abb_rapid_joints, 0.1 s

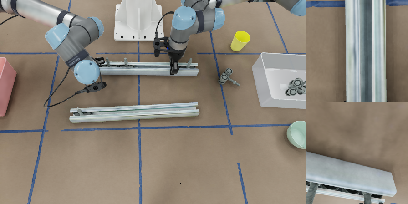R joints 34 -53 90 -132 138 19, 302 -230 64, -65 -21 -73, 32 -95 -1, 26. L joints -21 -117 -104 -95 -104 16, 310 156 25, 0 0 -100, -100 3 0, 54. Camera 853 -6 814, -42 7 -91, 5 100 5
T_ROB_R: MoveAbsJ [34.3,-53.2,90.4,-131.9,137.5,19.2], vmax, fine, tool0;
T_ROB_R: g_MoveTo 26.2;
T_ROB_L: MoveAbsJ [-20.8,-116.6,-103.7,-94.8,-103.7,16.3], vmax, fine, tool0;
T_ROB_L: g_MoveTo 54.1;

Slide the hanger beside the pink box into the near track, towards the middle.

T_ROB_R: MoveAbsJ [31.6,-63.4,104.8,-110.7,128.4,39.4], vmax, fine, tool0;
T_ROB_R: g_MoveTo 0.0;
T_ROB_L: g_MoveTo 13.6;
